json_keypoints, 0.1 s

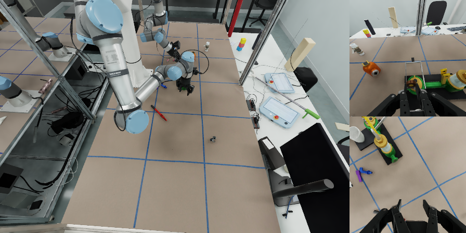R 443 -323 171, 0 0 -100, 86 -51 0, 66. L 410 112 136, 65 6 -75, 2 -100 -6, 27. Camera 402 -1118 1009, -2 56 -83, 100 6 1
{"right": {"points": [443.3, -322.8, 291.1, 406.1, -300.7, 171.2, 479.8, -344.9, 171.0]}, "left": {"points": [331.3, 105.0, 226.3, 410.2, 88.2, 134.3, 409.4, 135.4, 137.2]}}

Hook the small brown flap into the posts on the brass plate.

{"right": {"points": [443.3, -322.8, 291.2, 406.2, -300.8, 171.3, 479.6, -344.7, 171.1]}, "left": {"points": [318.0, 86.7, 188.4, 413.9, 79.6, 116.0, 413.3, 99.7, 116.0]}}
